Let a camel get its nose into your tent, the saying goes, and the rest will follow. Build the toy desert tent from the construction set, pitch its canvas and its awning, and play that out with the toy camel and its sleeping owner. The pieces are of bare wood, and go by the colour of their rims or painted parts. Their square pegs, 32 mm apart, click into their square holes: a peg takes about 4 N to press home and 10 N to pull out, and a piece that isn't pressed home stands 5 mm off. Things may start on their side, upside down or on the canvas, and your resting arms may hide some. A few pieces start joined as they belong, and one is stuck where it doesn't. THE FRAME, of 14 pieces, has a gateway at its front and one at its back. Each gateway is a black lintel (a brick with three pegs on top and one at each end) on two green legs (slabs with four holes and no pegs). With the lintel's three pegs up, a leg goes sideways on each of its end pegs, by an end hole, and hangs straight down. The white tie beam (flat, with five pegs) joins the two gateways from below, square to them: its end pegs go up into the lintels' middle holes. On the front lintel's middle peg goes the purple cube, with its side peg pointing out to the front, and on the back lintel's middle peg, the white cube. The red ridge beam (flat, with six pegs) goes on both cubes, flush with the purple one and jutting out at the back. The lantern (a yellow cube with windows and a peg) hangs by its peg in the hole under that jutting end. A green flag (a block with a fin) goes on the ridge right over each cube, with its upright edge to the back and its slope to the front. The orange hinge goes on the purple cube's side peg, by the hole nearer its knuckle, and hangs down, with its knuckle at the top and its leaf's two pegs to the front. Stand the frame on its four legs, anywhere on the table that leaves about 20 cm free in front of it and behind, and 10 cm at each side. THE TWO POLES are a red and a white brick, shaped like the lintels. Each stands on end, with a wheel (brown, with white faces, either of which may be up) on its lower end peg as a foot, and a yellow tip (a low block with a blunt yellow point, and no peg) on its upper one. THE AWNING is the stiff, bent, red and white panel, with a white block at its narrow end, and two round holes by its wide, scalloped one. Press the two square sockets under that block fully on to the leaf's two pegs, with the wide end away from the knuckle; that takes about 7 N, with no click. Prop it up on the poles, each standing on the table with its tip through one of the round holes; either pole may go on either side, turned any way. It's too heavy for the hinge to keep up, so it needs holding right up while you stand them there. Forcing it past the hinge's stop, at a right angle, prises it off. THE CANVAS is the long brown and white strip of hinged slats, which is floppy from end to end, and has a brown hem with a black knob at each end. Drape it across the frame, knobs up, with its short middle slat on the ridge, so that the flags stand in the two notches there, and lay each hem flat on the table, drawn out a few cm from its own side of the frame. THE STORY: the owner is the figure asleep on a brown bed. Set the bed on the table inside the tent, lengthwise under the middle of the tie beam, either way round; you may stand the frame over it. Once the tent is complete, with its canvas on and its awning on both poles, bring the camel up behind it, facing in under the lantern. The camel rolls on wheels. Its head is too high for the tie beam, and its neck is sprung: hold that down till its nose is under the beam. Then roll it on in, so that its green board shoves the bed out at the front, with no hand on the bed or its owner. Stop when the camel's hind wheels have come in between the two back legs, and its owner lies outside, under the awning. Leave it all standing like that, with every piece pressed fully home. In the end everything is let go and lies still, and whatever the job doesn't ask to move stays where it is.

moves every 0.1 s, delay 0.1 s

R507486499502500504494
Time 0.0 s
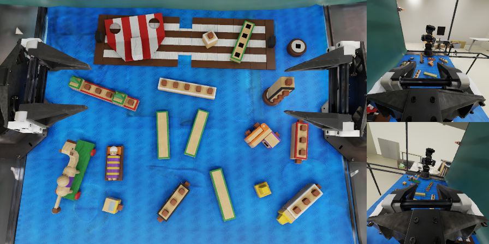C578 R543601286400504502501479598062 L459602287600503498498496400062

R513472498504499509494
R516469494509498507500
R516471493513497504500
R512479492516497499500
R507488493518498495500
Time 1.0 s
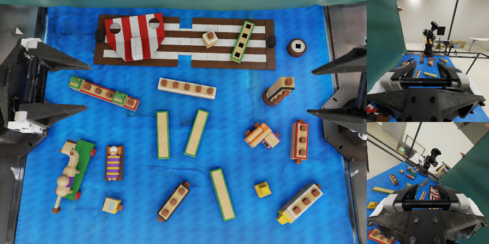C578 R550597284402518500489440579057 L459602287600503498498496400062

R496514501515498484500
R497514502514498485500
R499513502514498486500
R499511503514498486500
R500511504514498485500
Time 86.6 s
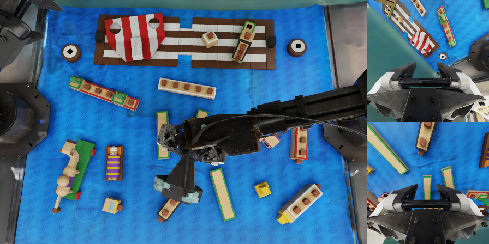C578 R504663269501600503404500529059 L431617327532591527429542443062

R500514498
R500512498
R501511498
R501508498
R501508499
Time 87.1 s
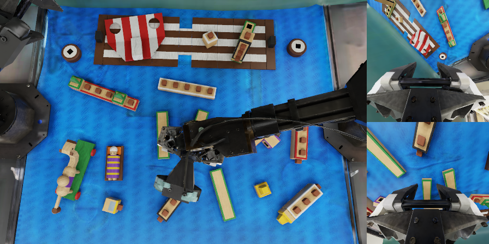C578 R504667269501600503404500529059 L431617327532591527429542443062

R500508499
R500510498
R501507498
R501504499
R501502498
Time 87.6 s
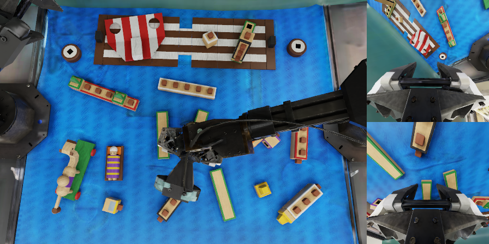C578 R504670268501600503404500529059 L431617327532591527429542443062

R501502499
hold
R501502498
R501502499
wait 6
R500500500500500500460
R500500500500500500460
R500500500500500500460
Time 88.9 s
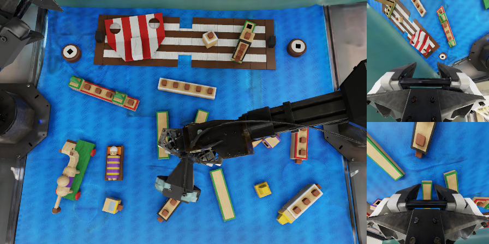C578 R504670268501600503404500529038 L431617327532591527429542443062

R500500500500500500470
R500500500500500500470
R500500500500500500470
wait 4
R498484499499500502490
R495468499499500504490
R495455501499500505490
R495449504499500506490
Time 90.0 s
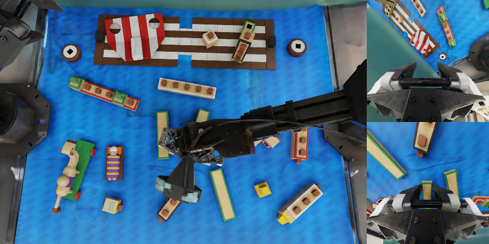C578 R505666268501600503404500529031 L431617327532591527429542443062

R502445515499499507490
R509443527500499507490
R516446542500500507490
R520451551501501506490
R523455554501501505490
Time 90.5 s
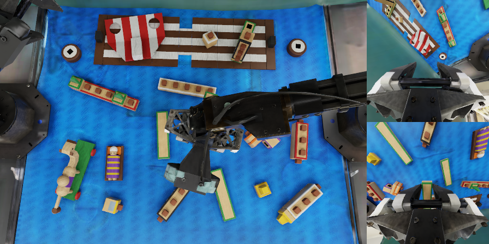C578 R510645278493600502404493527031 L431617327532591527429542443062

R525458555502501505490
R523465550502501504490
R521473544502502503490
R519477539502502503490
R513484527
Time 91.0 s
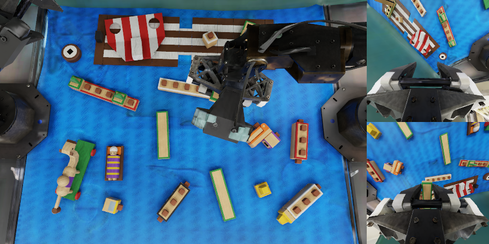C578 R519632297489599504405488528031 L431617327532591527429542443062

R513484529
R515484533502501501490
R518482539502502502490
R514486529502503502490
R514488529502503501490
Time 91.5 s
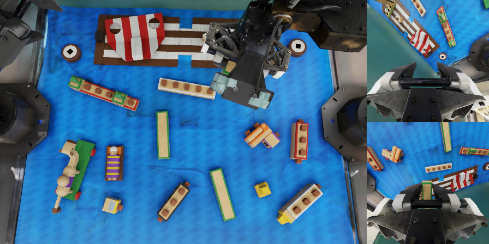C578 R525626309487599506406485530031 L431617327532591527429542443062

R516487532
R520486539502503500490
R514489531502503501490
R513493531501503500490
R513496534501502498490
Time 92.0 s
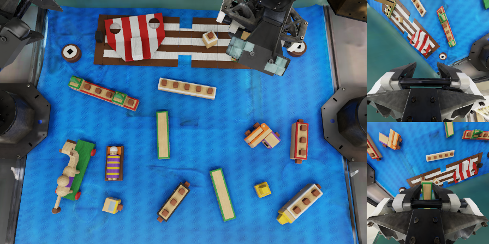C578 R531624320488599508406486531031 L431617327532591527429542443062

R516498541500503497490
R515508538500503496490
R513515530499503495490
R509517521498502496490
R506518513499501497490
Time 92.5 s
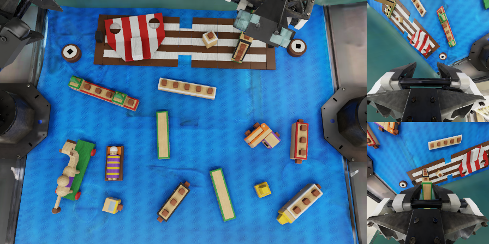C578 R537627333493600507406491534031 L431617327532591527429542443062

R504519509
R502518505
R502513505499500498490
R502511505
R502511504499500498490
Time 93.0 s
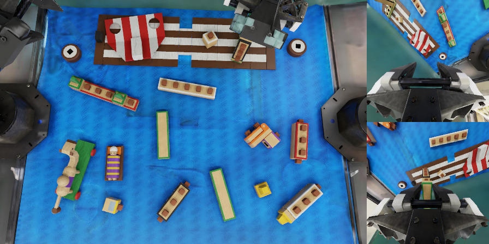C578 R537633334495600506406493534031 L431617327532591527429542443062

R503511505499500498490
R503511505499501497490
R503511505499501497490
R502509504
R502505504
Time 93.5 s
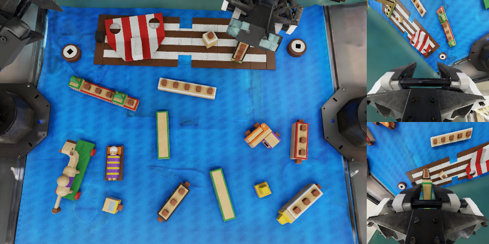C578 R537636334497600505406496534031 L431617327532591527429542443062

R503503504
R503502504
R503502504
R502502505
R502502504
R502502504
R502501505
R503502504
R502501505
R503502504
R502501504
R502501505
R502501505
R502501504
R502502505
R502501505
R502501505
R502501505
R502501505
R502501504
R502501505
R502501505
R502501505
R502501504
R502501505
R502501504
R502501505
R502501505
R503502504
R502501504
R502501505
R502501504
R502501505
R504502505500502499490
R505504505500503498490
R505504504500502498490
R505503505
R504503504
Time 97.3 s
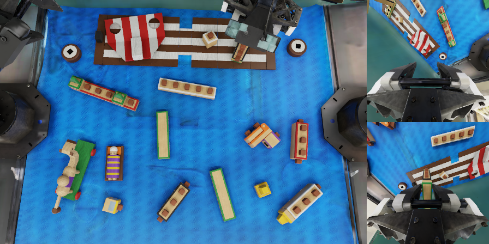C578 R537637334498600505407497535031 L431617327532591527429542443062

R503502505
R503502505
R503502504
R503502505
R503502505
R503502504
R503502505
R503502505
R503502505
R503502505
R503502504
R503502505
R503502505
R503502505
R503502505
R503502505
R503502505
R502501504
R502501503
R502501503
R502501503
R502501503
R502501503
R501501502
hold
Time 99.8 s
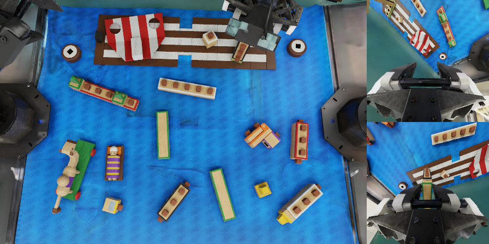C578 R538637335499600505407497536031 L431617327532591527429542443062

hold
hold
hold
R500501499499500500490
R500501499
R499500499
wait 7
R500503500
R500506500499500499490
R501507500
R501507500499500498490
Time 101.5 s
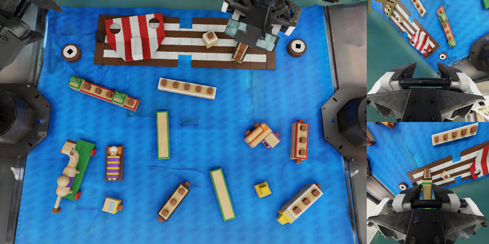C578 R538639335500600503407499536031 L431617327532591527429542443062

R501505500
R501504500
R501502500
R501502500
R501502500
R501502500
R501502500
R502503500
R502503500
R502502500
R502502500
R502502499
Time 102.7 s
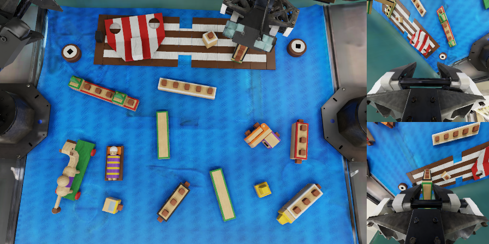C578 R538640335501600503407500536031 L431617327532591527429542443062

R502502499
R502502499
R502502499
R502505499499500498490
R502508499
R503509499499500498490
R504510498499500497490
R504510498498500497490
R505511497498500497490
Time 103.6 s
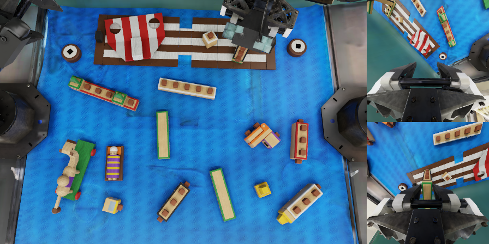C578 R538642335502600502407501536031 L431617327532591527429542443062

R505511497498501497490
R505511497498501497490
R505511497498500497490
R505511497498500497490
R502505499499501498490
R500499501500501500490
hold
R500500500
hold
hold
hold
hold
R501502500
R501504500
R503508499499500498490
R505512497498500497490
R506514497498500496490
R507515496498500496490
R507515496498500495490
R507514496498500496490
R507515496498500496490
R506515496498500496490
R503508498499500498490
R500500501500500500490
hold
R500501500
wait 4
R499501501500500500529 L508507490497506503494
R500501500500500500529 L516512481495512505494
R499485501501500501524 L522512473494517506500
R497468502502500503506 L523508472495518505500
R496465503503500504500 L517503479497513503500
R502461499504501506500 L518504477497514504500
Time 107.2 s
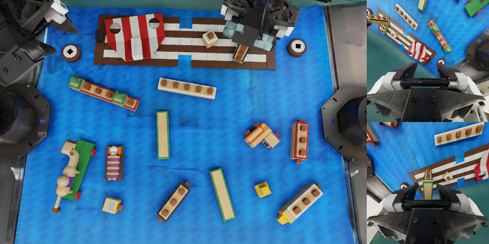C578 R539638335503600502407502536058 L439622318529595514416532456057

R510459494504502506500 L521507473496517506500
R518460488505503509500 L523508470495518507500
R525465483506504510500 L521507472496516506500
R525472483506504510500 L518505477497514505500
R526475482506504512500 L518506476497514505500
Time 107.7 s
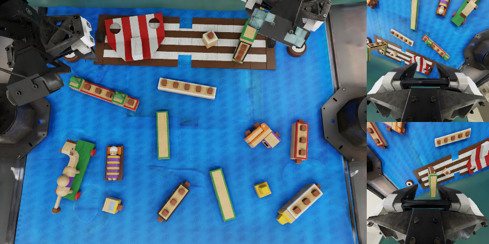C578 R547624330493599508409491540058 L447627307521598502405521475057

R528477481507504513500 L519506474496514506500
R524479483506503512500 L517505475497513505500
R524480483507503513500 L518506473497514506500
R525480482507504515500 L521508470497515507500
R520483485506503513500 L518506474497513506500
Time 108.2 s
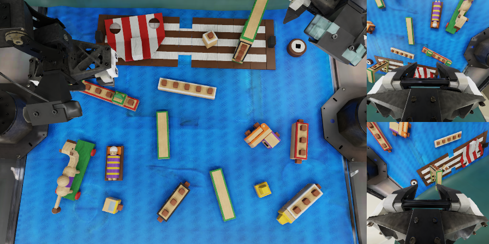C578 R559615322476595518415470543058 L455631296510599494401510495057

R516489488505502511500 L519506473497513505500
R514494489505502510500 L521506471497513505500
R511494490504502510500 L521507471497513505500
R506501494503501506500 L521506469497513504500
R502509497501501503500 L522507469497513504500
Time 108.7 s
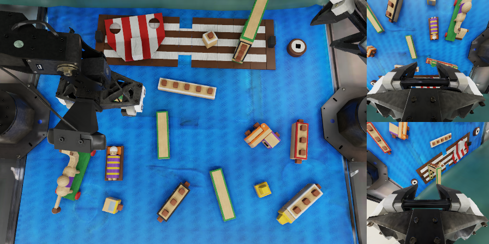C578 R566611318463589526422455543058 L464636284499599489401501513057

R499513498 L522507467497513504500
R498509499 L523507466497513504500
R497504499 L523507466497513504500
R497501500 L523506466497513503500
R497501500 L522506466497512502500
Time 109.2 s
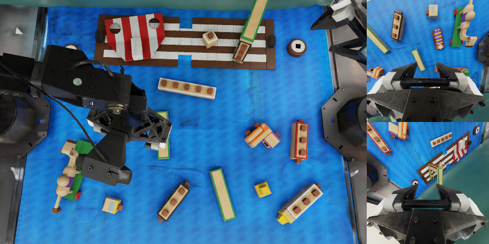C578 R567614317463589526423455544058 L474642270488598486405493532057

R497501500 L522506466497512501500
R497501499 L520504471497510501500
R497500500 L520503470497509500500
R497501499 L521503468497510500500
R497501499 L516500475497508499500
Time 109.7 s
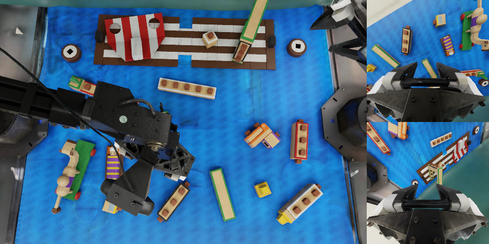C578 R567614317463589527423455544058 L482648259483597485411491544057

R497500499 L516500474497508499500
R498501500 L519501472496508498500
R498501499 L514498479497506498500
R498502499 L512496478497506498500
R497503500 L514494478497506498500
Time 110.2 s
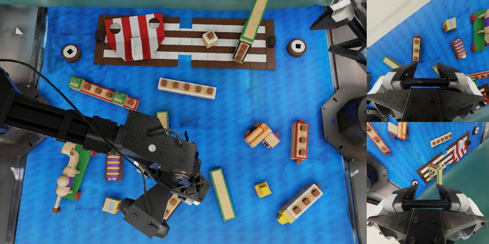C578 R567614317463589526423455544058 L490652248481597484416492554057

R497502500 L512493480497506497500
R497503500 L509495483497505497500
R497503500499499499500 L507496485497504497500
R497503500 L507497487497503497500
R497502500 L505494490498503497500
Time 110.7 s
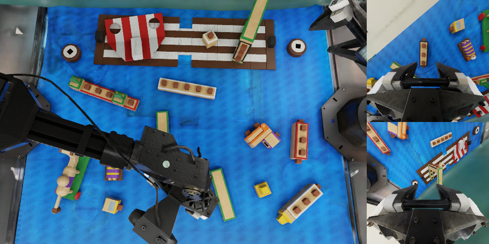C578 R566615317463589526422455544058 L494656242480596482419494559057

R497500500 L503494493498502497500
R498501500 L502494495498502497500
R498500500 L501496496498501498500
R498500500 L500497496
R498500500 L499499496
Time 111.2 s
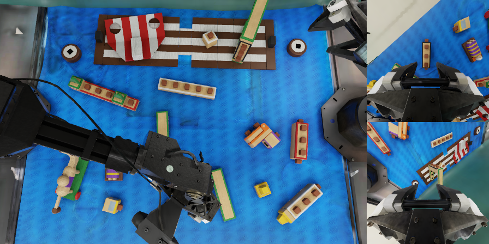C578 R566615317463589526422455544058 L495658240481597482420496560057

R498500500 L498497497
R498500500 L497494497
R498500500 L497493497
R498500500 L497492498
R498500500 L497492498
L497492498
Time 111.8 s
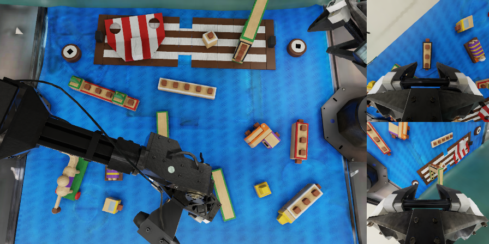C578 R566616317464590525422456544058 L496660240482597481420496560057

L497491498
L497492498
L497491498
R499498500 L497491498
L498491499
L499492500
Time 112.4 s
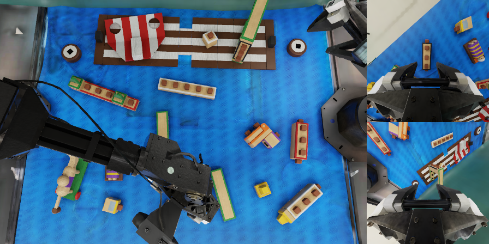C578 R566616317464590525422456544058 L495660240481596481420496560057

L501492500
L501491499
L501491500
L501491499
L499499497
L498506494499501498500
L497507493
L497508494
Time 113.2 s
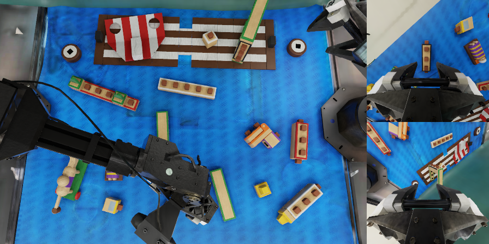C578 R566615317463590525422456544058 L494662238482596481421497561057

L498509497
L499509498
L499509498
L498510498
L498511499
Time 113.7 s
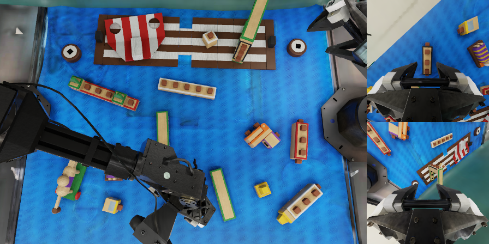C578 R566615317463590525422456544058 L494665237483597481421498561057

L497511499
L498509499
L498506500
L499504500
L499503500
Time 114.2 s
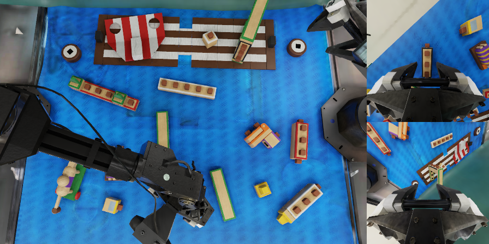C578 R566615317463590525422456544058 L493667237483597481421498561057

L499503500
L500503500
L499503500
L499502500
hold
hold
L499503500
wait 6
L500500501501500500460
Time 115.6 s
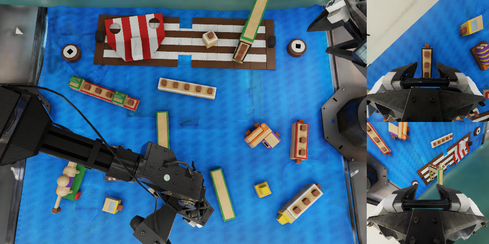C578 R566615317463590525422456544058 L493668236482597481421498561057

L500500500500501499460
L500500500500500499460
L500500500500500500470
L499500501501500500470
L499499501500500500470
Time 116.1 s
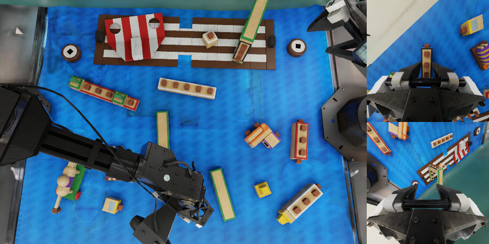C578 R566615317463590525422456544058 L493668236483597481421498561031

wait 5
L502484500500500499490
L504469499499500497490
L505461503499499497490
L507457507499498496490
L504468520500496498490
L503477534500494499490
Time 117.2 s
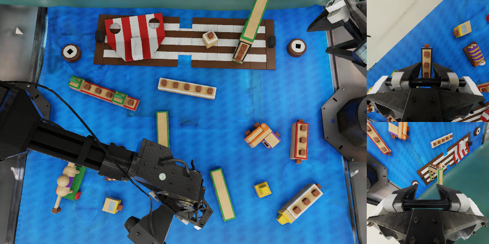C578 R566615317463590525422456544058 L492659238482597481421497562031

L501484537500494499490
L500488541500493500490
L499490541500493500490
L498490543500493500490
L498490545500492499490
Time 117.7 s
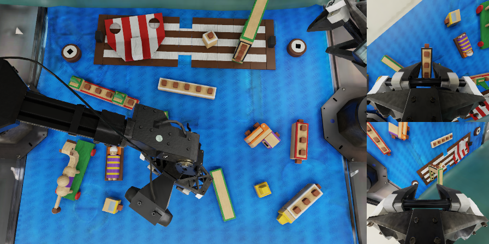C578 R566615317463590525422456544058 L491657255482596480416496553031

L499490544500492499490
L499491543500492499490
L498491543500492498490
L498491544501492498490
L498491544501492498490
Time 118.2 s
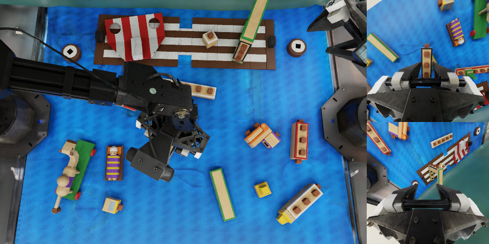C578 R566615317463590525422456544058 L489655274485596478410496543031

L498492544500492498490
L498492544500491498490
L498492544500491498490
L498492544500492497490
L497492544501492497490
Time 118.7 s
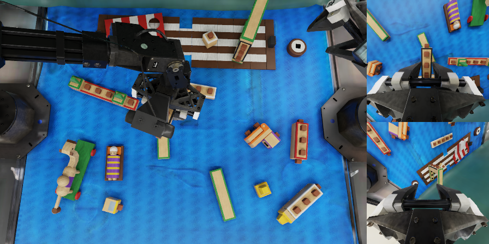C578 R566615317463590525422456544058 L488654290488596476406497533031

L497492544501491497490
L497494542501492497490
L498496539501492498490
L498497534501493498490
L499497523501496498490
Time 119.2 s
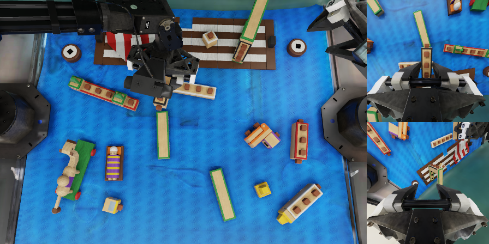C578 R566615317463590525422456544058 L486653309494597476402499521031

L500503517501497499490
L501507512
L500510511
L499510509
L499510506
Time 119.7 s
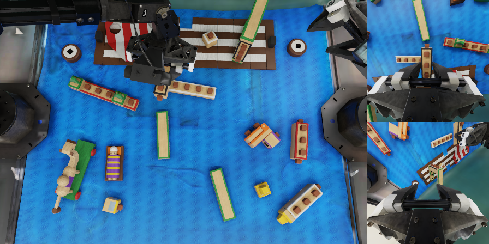C578 R566615317463590525422456544058 L486655313496597476402501519031

L500511504
L499512503
L500511504
L499511503
L499508502
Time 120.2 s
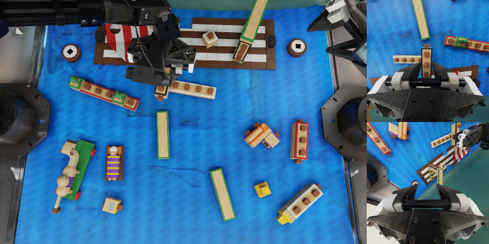C578 R566615317463590525422456544058 L486658314496597477402501519031

L499506503
L499504503
L499503503
L500503502
L499503503
L499503503
L499503502
L500502503
L500502502
L500502503
L500502503
L500502503
L500502503
L500502502
L500502502
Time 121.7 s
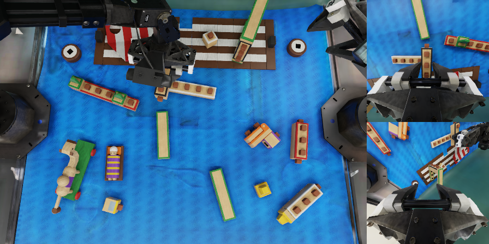C578 R566615317463590525422456544058 L486659314496597477402500519031

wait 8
L500499501
L499500502501500500490
L499500502
hold
hold
hold
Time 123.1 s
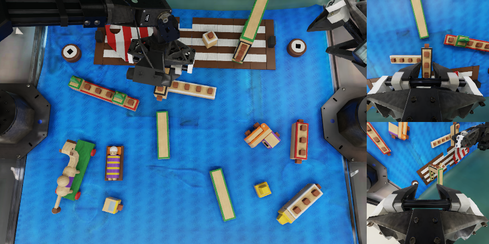C578 R566615317463590525422456544058 L485660315495597477402499519031

L500502500500500501490
L499505499
L499505499
L499505499499500502490
L498507499
L498506499
L498508499
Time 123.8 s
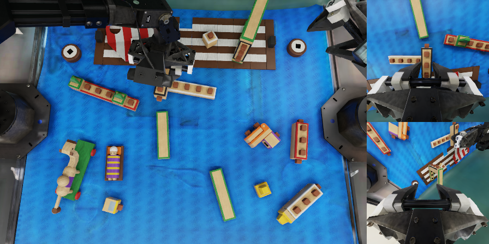C578 R566615317463590525422456544058 L485662315493597476402498519031

L499505499
L498504499
L498503499
L498503499
L498503499
L498503499
L498502499
L498502499
L498502499
L498502499
L498502499
L498502499
L498502499
L498502500
L498502499
L498502499
L498505499499500502490
L497508499
L496510499
L495511499499500503490
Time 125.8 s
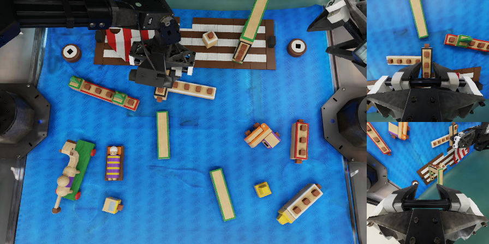C578 R566615317463590525422456544058 L485664315493597476402497518031

L495510498499500503490
L494512498500501504490
L495511498500501503490
L495511498500501503490
L495510499500500503490
L495510499499500503490
L498504499500500502490
L500499499500500500490
L500500499
L500499499
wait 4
R494508489498495498500
R488514479497491496500
R485518468496487494500
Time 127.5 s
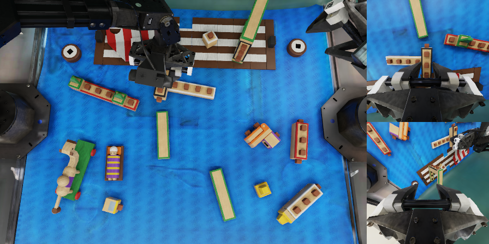C578 R564616315463590523419457540058 L485664315493597476402497518031

R485520464495486493500
R490516470496489494500
R490515471497489494500
R487515468497488494500
R488514470497489494500
